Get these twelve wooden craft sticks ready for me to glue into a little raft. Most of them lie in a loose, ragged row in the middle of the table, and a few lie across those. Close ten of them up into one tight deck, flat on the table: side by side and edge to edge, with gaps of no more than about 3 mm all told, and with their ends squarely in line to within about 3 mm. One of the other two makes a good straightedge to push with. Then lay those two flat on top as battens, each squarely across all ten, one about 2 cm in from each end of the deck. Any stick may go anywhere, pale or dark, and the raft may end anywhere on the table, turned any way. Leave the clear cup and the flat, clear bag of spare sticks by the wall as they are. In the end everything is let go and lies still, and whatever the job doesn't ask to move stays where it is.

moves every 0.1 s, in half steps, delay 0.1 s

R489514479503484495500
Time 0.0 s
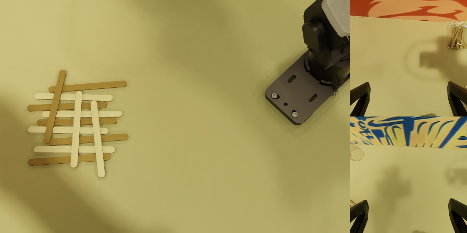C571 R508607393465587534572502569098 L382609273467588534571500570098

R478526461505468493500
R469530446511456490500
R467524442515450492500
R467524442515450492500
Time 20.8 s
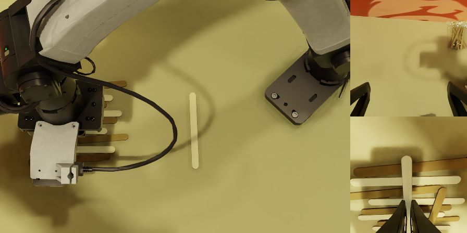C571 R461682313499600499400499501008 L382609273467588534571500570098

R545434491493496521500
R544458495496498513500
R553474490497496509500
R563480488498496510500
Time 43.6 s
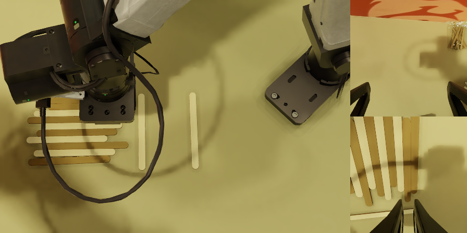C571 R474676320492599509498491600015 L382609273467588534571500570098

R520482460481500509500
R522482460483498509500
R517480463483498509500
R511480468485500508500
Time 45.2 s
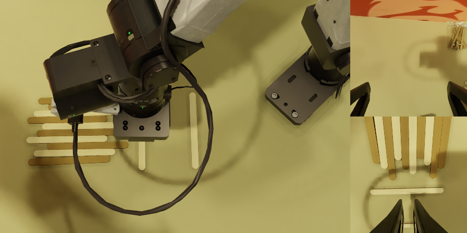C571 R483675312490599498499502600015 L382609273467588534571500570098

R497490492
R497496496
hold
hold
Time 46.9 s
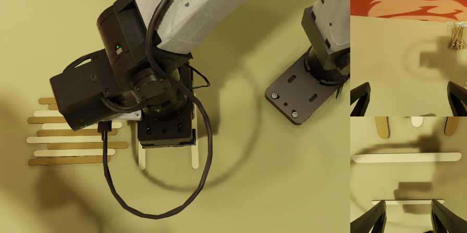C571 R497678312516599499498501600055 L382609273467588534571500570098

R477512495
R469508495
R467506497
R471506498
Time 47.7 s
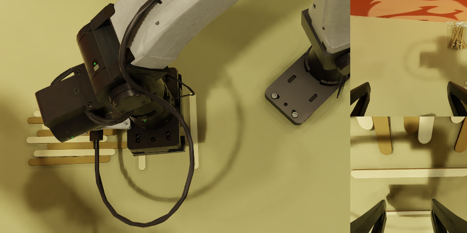C571 R494681311520598501497500600056 L382609273467588534571500570098

R478504501
R480502503
R480502503
R480502503
R480502503
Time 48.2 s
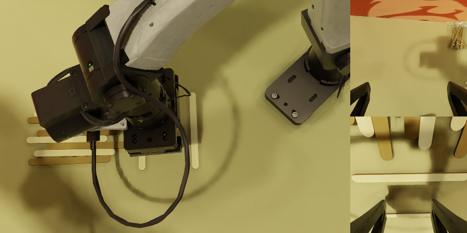C571 R493682311520598501497500600056 L382609273467588534571500570098

R486502502
R494500501
hold
hold
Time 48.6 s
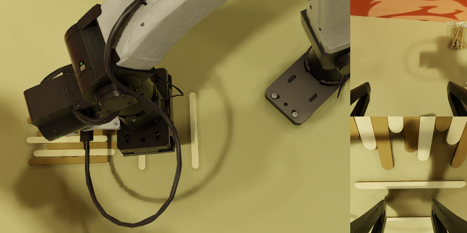C571 R491682311520598500497500600056 L382609273467588534571500570098

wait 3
R496508503502500500500
R491516505504500499500
R483514505
R476506504
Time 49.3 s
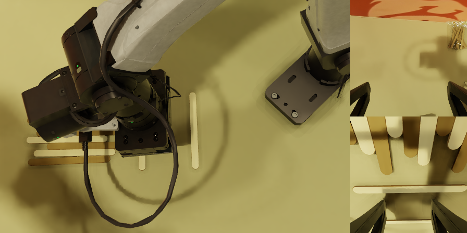C571 R490683311520598500497500600056 L382609273467588534571500570098

R474506504
R474506504
R477506506
R477506506
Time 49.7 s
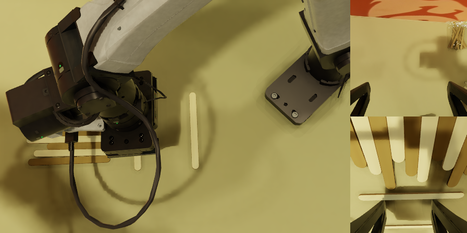C571 R485683310520598500498501600056 L382609273467588534571500570098

R479506505
R477508506
R477508506
R479508507504500499500
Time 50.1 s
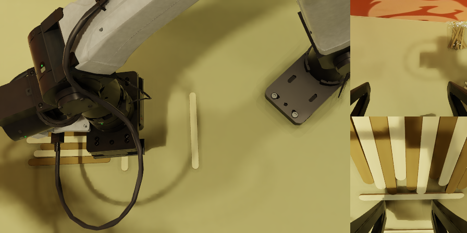C571 R481683310519598500498501600056 L382609273467588534571500570098

R479508507
R479508507
R479508505
R479508505
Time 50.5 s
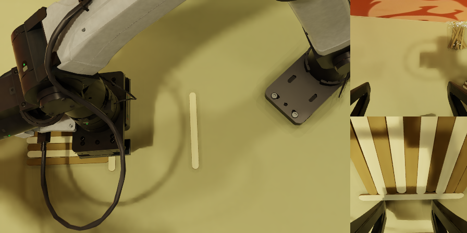C571 R476683310519598500498501600056 L382609273467588534571500570098

R487508506
R495508507
R501508508
R503508508
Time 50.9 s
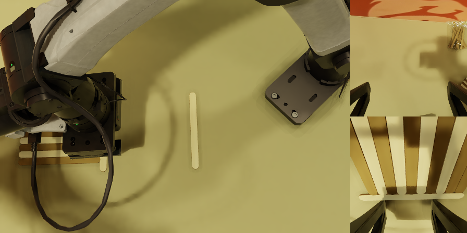C571 R474683310519598500498501600056 L382609273467588534571500570098

R519508507
R536508509
R523472505500500510500
R510436500495500523500
R495434497495500531500
R488448498495500533500
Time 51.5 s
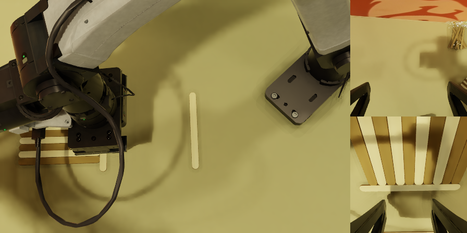C571 R474679310512599498498502600056 L382609273467588534571500570098

R500476502499500522500
R509494505503500518500
R505492503503500520500
R503484504501502522500
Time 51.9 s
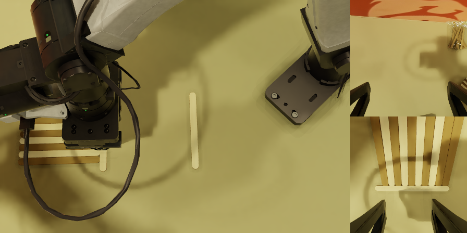C571 R470675310497600495497505600056 L382609273467588534571500570098

R507484505502502514500
R515490504503502508500
R516494502
R516494502
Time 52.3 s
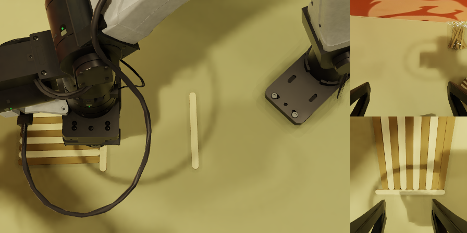C571 R469674311490599496497504600056 L382609273467588534571500570098

R514492500
R514492498
R510494496
R506498497
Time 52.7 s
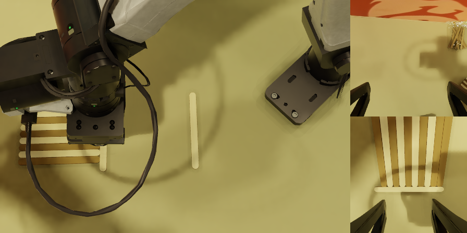C571 R470673311489599496497503600056 L382609273467588534571500570098

R504500499
hold
hold
hold
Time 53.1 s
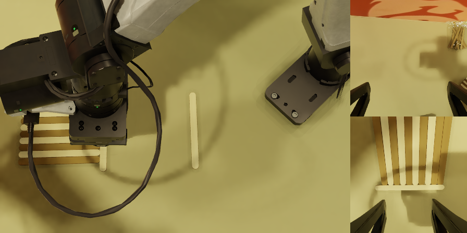C571 R471673311489599497498503600056 L382609273467588534571500570098

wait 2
R496522501502498484466
R494542499503498467466
R490550498501498469484
R489546494499498480500
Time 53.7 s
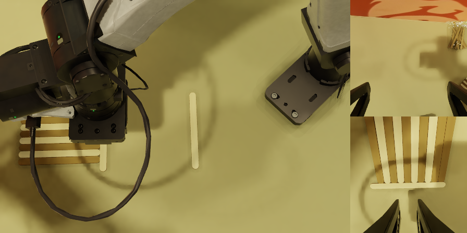C571 R472677311499600500498500600022 L382609273467588534571500570098

R493532497498498486500
R494528499498498488500
R494526499498498490500
R494522499496498490500
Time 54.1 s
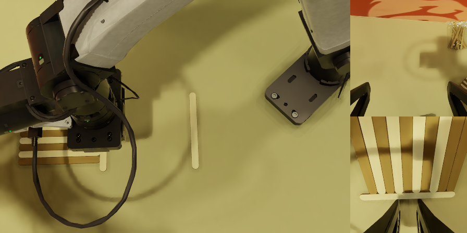C571 R473682311506600502498499600022 L382609273467588534571500570098

R500516498497498492500
R508514499497498492500
R516514500497498492500
R526514500497498492500
R535514501497500492500
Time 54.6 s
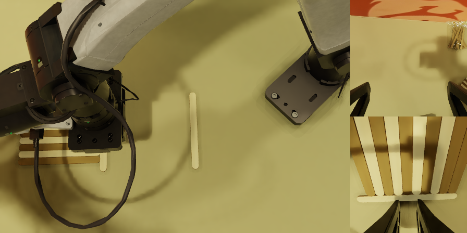C571 R473683311506600502498498600022 L382609273467588534571500570098

R539514502496500490500
R538514500498500490500
R538514500499500492500
R530514497499500492500
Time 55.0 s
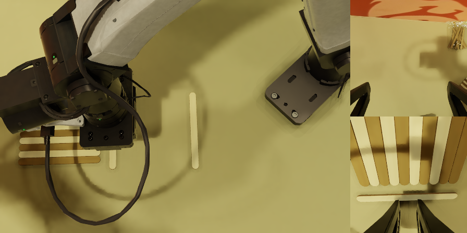C571 R477683312507600502497499600022 L382609273467588534571500570098

R520512497497500492500
R514506496497500492500
R514500496497500492500
R501464494493500507500
R486428488487500522500
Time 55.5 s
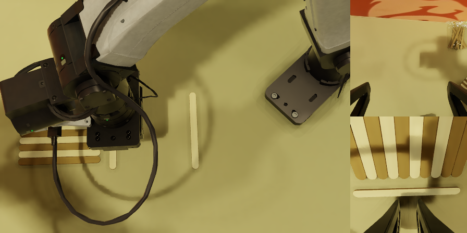C571 R479683312507600502497499600022 L382609273467588534571500570098

R484434488489484522500
R491462491494466513500
R501498494500452500500
R503506495504444497500
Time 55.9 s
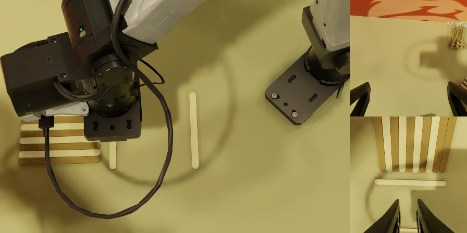C571 R476673311494600498490502600022 L382609273467588534571500570098

R503506495504442497500
R501508496504440499500
R500508498504438499500
R498508498504438501500
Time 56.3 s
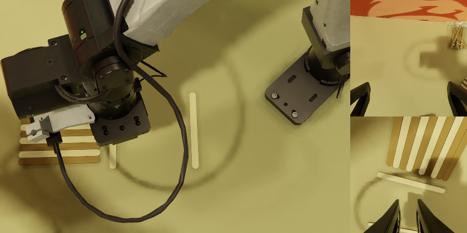C571 R476673310495600497468501595022 L382609273467588534571500570098

R496508501506438501500
R498508500506438501500
R498508500506438501500
R498508500506438501500
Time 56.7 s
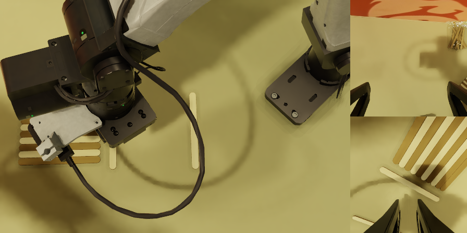C571 R476673310493600498440498580022 L382609273467588534571500570098

R498508500507436503500
R498508498505436503500
R498506498504436501500
R498502498505438503500
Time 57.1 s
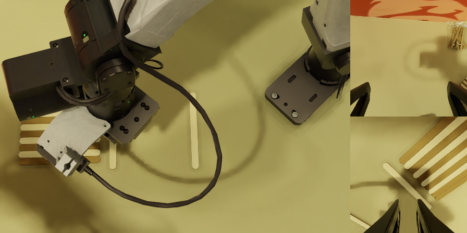C571 R475674311492600498420495560022 L382609273467588534571500570098

R496502499505438503500
R498502498505438503500
R496502501505438503500
R496502501505438503500
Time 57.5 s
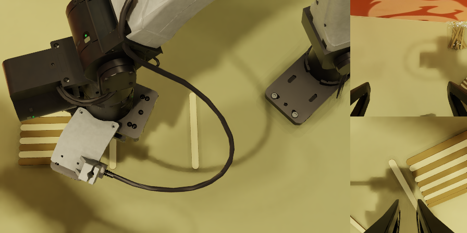C571 R475674310490599497407492535022 L382609273467588534571500570098

R496502501505438503500
R498502500505438503500
R498502500502454502500
R500500502502470500500
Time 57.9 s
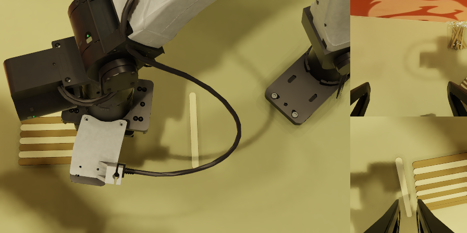C571 R474675310489599497401489507022 L382609273467588534571500570098

R500500502500484500500
R500500502500490500500
hold
hold
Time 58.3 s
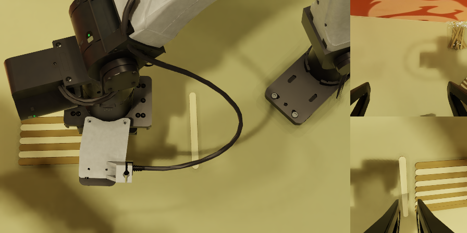C571 R474674310488599497401488499022 L382609273467588534571500570098

hold
hold
hold
R499516506501502494500
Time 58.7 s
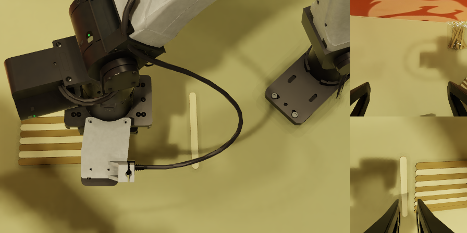C571 R474674310488599497401488496022 L382609273467588534571500570098

R498528510502502490500
R498536512502502488500
R498540510504500485500
R495528505502500490500
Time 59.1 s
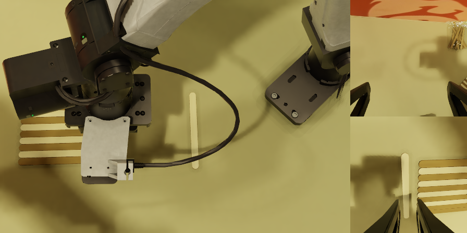C571 R475677312492600498400492497022 L382609273467588534571500570098

R494522503501500492500
R494518501501502494500
R496520501501502492500
R496520499501502492500
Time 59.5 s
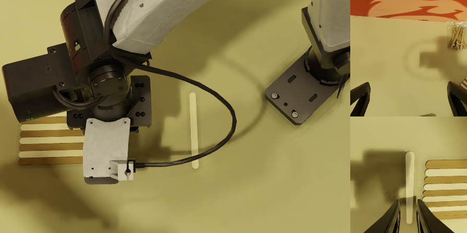C571 R476680313496600499400496496022 L382609273467588534571500570098

R496520499501502492500
R494518499501502494500
R494514499
R492510499
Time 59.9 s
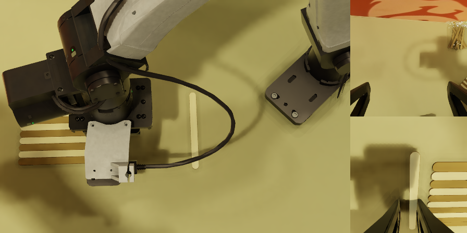C571 R476683313499600500400499496022 L382609273467588534571500570098

R491508497
R491506497
R491506497
R491508497
R491506497
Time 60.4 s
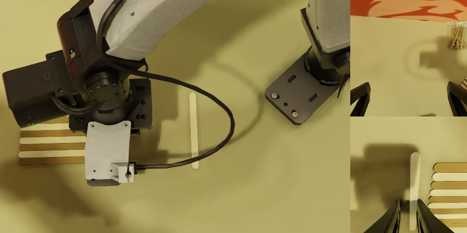C571 R476683313499600500400499496022 L382609273467588534571500570098

R494504499
R498504500
R500504502
R502504502
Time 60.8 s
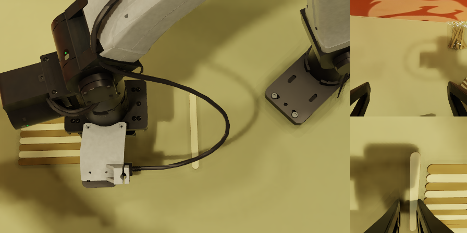C571 R475683313499600500400499496022 L382609273467588534571500570098

R502504502
R502504502
R502504502
hold
hold
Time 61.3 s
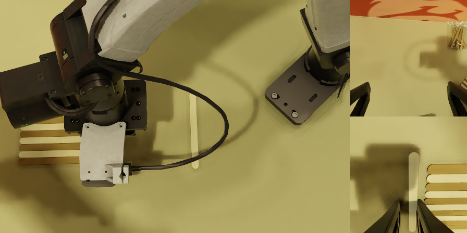C571 R475683313500600500400500496022 L382609273467588534571500570098

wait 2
R502502500500500500485
R502502500500500500485
R502502502500500500495
hold
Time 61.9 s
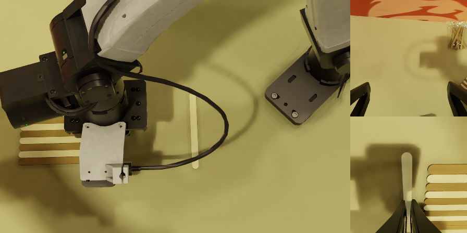C571 R475683313500600500400500496009 L382609273467588534571500570098

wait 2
R491466497496500513500
R479430495492500526500
R465428495493500523500
R459436496495500517500
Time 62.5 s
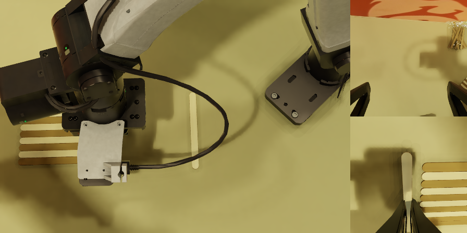C571 R473680313496600498400496497009 L382609273467588534571500570098

R457458499498500510500
R459466498499498508500
R469476497
R471476496
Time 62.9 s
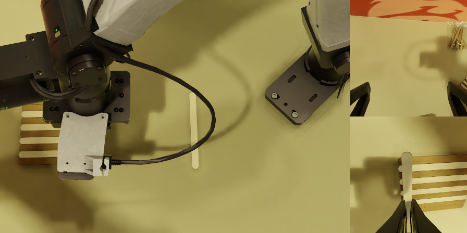C571 R468676313491600497400491499009 L382609273467588534571500570098

R471476498
R471474498
R473474498501496504500
R475476498
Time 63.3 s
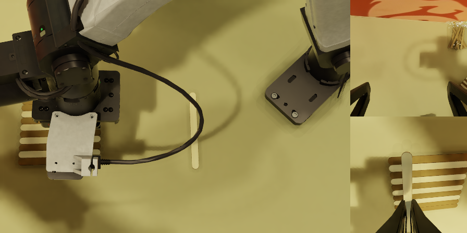C571 R465676313491600497400491499009 L382609273467588534571500570098

R481478497
R488478498
R490478498
R490478498
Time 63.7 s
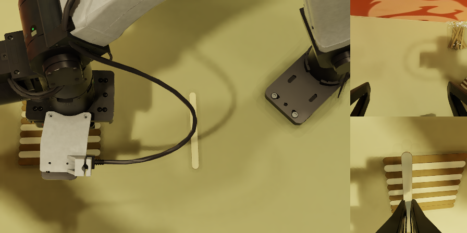C571 R463675313491600497400491499009 L382609273467588534571500570098

R490478498499496504500
R490480498
R494486499
R496490499
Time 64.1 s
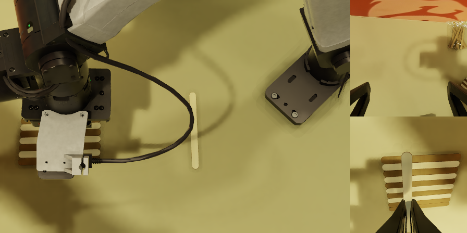C571 R462674313490599497401490498009 L382609273467588534571500570098

R500492500
R498494500
R498494500
R500494498
R500494498
R500494498
R500494498
R500494498
R500496498
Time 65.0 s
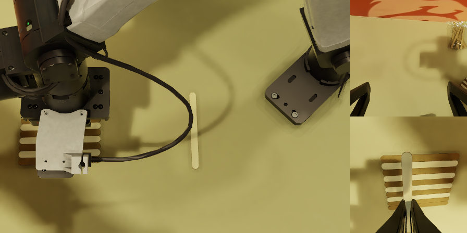C571 R462673313490599497401490497009 L382609273467588534571500570098

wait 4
R506514501501500496500
R509526503503500491500
R513536504504500489500
R515542504504500487500
R515544506504500485500
R517548505505500483500
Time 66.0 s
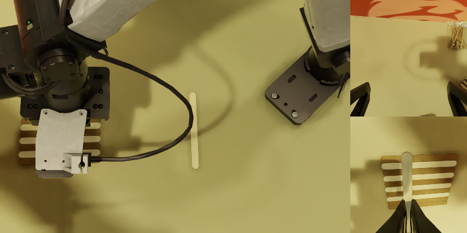C571 R462673313490599497401490497008 L382609273467588534571500570098

R517548505506500485500
R515546504504500485500
R515542506504500487500
R517542505504500485500
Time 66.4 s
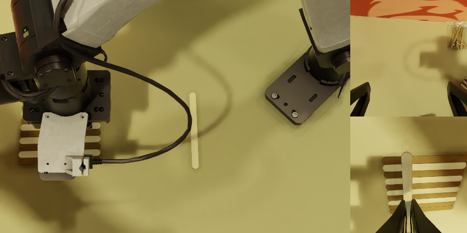C571 R463676313493600498400493497008 L382609273467588534571500570098

R517542505504500485500
R515540506504500487500
R513536504504500489500
R513532504504500489500
